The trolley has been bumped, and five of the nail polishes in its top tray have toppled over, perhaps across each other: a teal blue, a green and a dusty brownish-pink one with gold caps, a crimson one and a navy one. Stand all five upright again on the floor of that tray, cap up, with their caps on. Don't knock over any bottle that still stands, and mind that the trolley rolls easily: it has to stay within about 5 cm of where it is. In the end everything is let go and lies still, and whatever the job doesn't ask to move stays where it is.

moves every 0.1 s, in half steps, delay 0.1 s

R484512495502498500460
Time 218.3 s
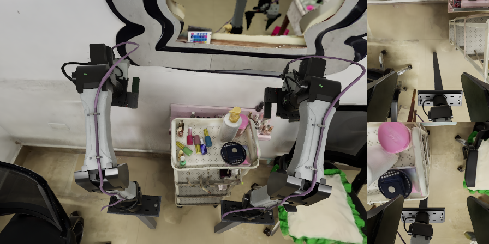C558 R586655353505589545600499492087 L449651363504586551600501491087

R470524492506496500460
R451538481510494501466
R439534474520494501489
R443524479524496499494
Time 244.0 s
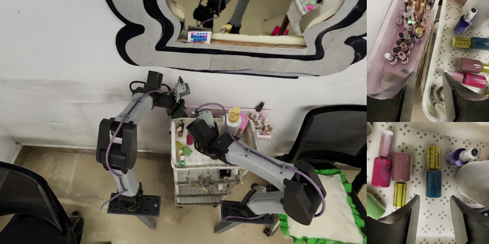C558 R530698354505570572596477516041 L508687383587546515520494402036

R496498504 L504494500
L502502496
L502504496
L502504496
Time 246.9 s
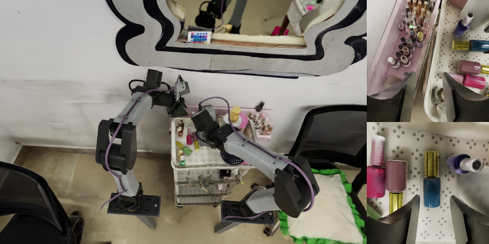C558 R531703358503578562597484515041 L508686383588545514518495402036

R498532498
R500536498
R500536498
R500534500
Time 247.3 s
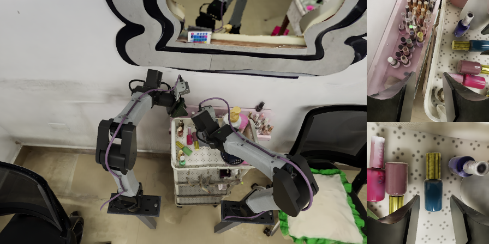C558 R531705358503578562598484516041 L508686383588545514518495402036

R500534500
R500528498
R498524496
R498520496
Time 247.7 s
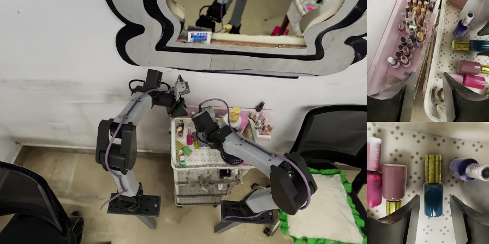C558 R531707359502578563598485516041 L508686383588545514518495402036

R498520494
R500520492
R500520492
R500516494
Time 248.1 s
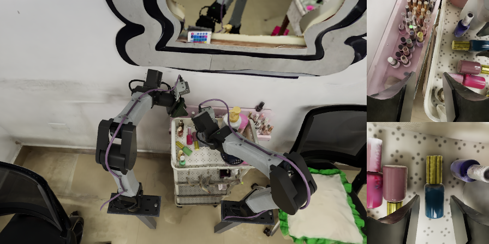C558 R532708359502578562597485516041 L508686383588545514518495402036

R498508498
hold
hold
hold
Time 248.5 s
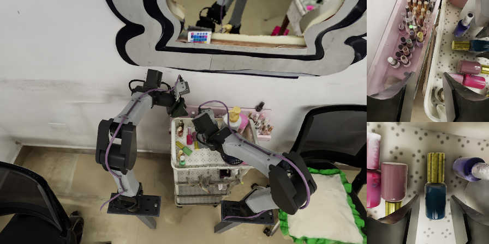C558 R531709359501578562597485517041 L508686383588545514518495402036

hold
R502500498500500498474
R502500498500500500474
R502500498500500500484
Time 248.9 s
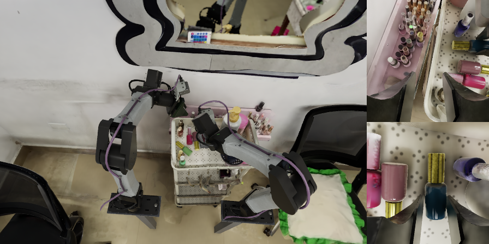C558 R531709359501578562597485517027 L508686383588545514518495402036

R500500498500500500489
R502500498500500500488
R502500498500500500488
R500488498 L500500498494496500500
R498478498 L500498494488494501500
R494464498508500504490 L503494490478488503500
R488450499516502507490 L501492486470482504500
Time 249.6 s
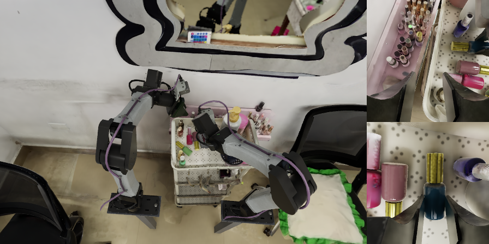C558 R531709359501578562597485517027 L508686382588545514520491402036

R480440499525504512490 L501484484464478506500
R476438501533506516490 L505476480460476506500
R472442502541508518490 L507468476458474505500
R469442510547512523490 L506468474456474505500
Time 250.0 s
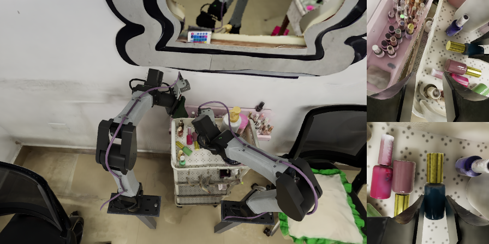C558 R529704357497572569598488518027 L508685379586550513530472409036

R463436516552514527490 L506466470455472507500
R457426521556516531490 L504464468455472507500
R457420523558516534490 L504464464453472507500
R460418526556516535490 L504462464456474505500
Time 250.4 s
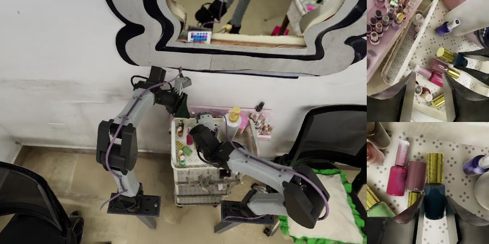C558 R524701356492557582599492515027 L509683375582556511542453422036

R472426524544516531490 L502466474468480504500
R475426523540516530490 L504466474470480504500
R473428518540514530490 L506466470468480506500
R475434513535512526490 L508468472470480506500
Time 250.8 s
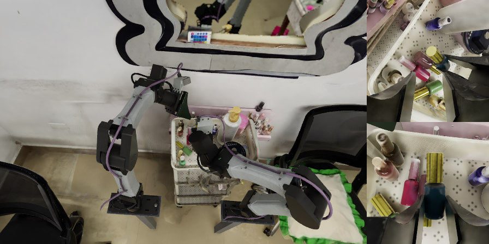C558 R520697358491543590599498511027 L509680371580559508551441437036

R479436511531510524490 L509470477474482504500
R481436511525510522490 L507476480478486505500
R487448509521508517490 L509478487484488503500
R492456506515508515490 L513482491486490503500
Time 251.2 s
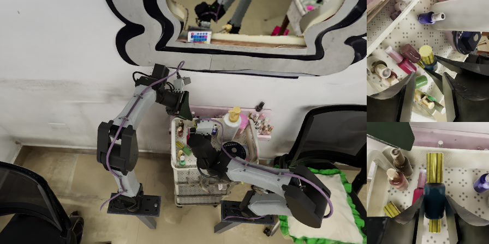C558 R518693358490534593600502509028 L510679368578562506556434449036

R496462506513506511490 L510486495492492502500
R496466504511506511490 L506486498496494502500
R494468504509504511490 L504486500
R494468502510504509490 L502488502
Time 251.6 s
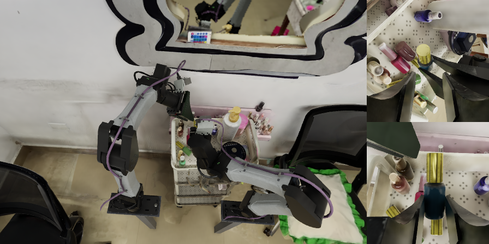C558 R518692359491532594600504508028 L511679367578563505558432455036

R494472502508504508490 L502488502
R496476502508504508490 L502488502
R498480504506502506490 L504486502
R498486504 L502488500
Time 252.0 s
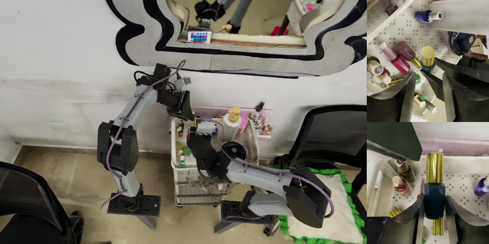C558 R517690359492529595600506507028 L512678368577563506558432455036

R498492502 L502492500
R498496502 L500496498
hold
hold
L500496500
L500496500
L500496500
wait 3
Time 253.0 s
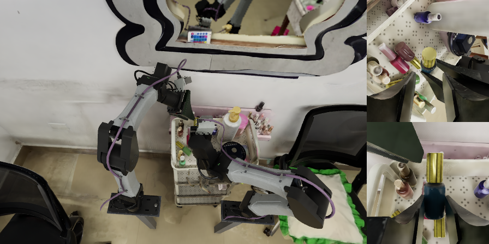C558 R517689359492528596600507507028 L512677368577563506558433455036

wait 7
L510508499504500500500
L520518499
L520522499504500500500
L520530505
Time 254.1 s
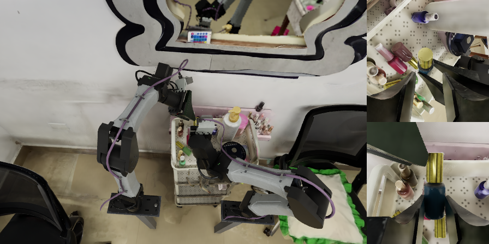C558 R517688359492528596600507507027 L514677366577563505558433454036

L517532511
L517530513
L517530513
L513528513
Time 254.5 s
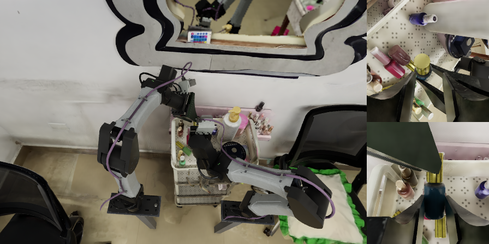C558 R517689359491528596599507507027 L516679366577563506558433453036

L511530513
L513534513
L513534511
L511532511
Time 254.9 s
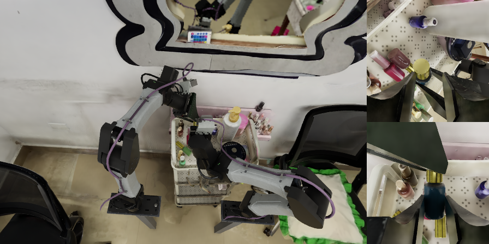C558 R517689359491528596600507507027 L517680366577563507559434454036

L509528511
L509526511
L510526509
L508526508
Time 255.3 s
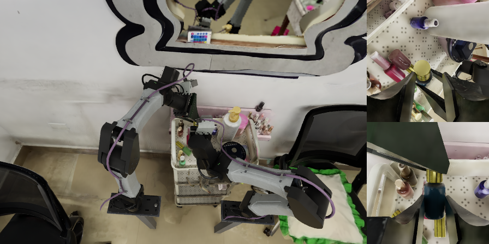C558 R517689359491528596600507507027 L518681367577564507559434453036

L506522508
L502516508
L502514506
L500514502
